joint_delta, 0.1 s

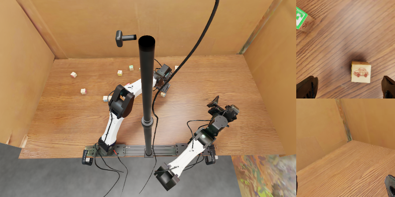R joints -49 11 11 -4 -16 19, 197 -404 239, 83 -55 -4, -53 -78 -32, 97. L joints -41 127 105 -45 -5 -7, 406 -88 92, 35 -21 -91, -55 -84 -2, 63. Camera -172 -8 989, 48 2 -88, -1 -100 -2

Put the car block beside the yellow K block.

L490518490502513511499
